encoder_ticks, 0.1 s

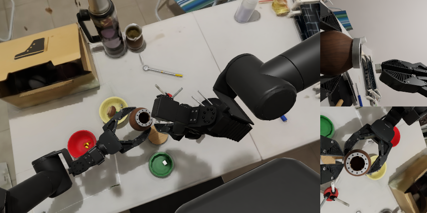R joints 72 -136 -65 -141 -118 28 -45, 317 10 243, 35 43 -83, 84 -53 8, 15. L joints 121 133 57 -75 31 -64 10, 366 54 162, 33 -94 2, -90 -32 -31, 80. Camera 166 63 862, 30 -10 -95, -32 -95 0
2872,497,1305,439,710,2366,1533,15,3421,3557,2693,1200,2398,1324,2167,80

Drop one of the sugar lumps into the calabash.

2865,503,1298,440,698,2367,1534,0,3441,3565,2703,1214,2385,1310,2187,38
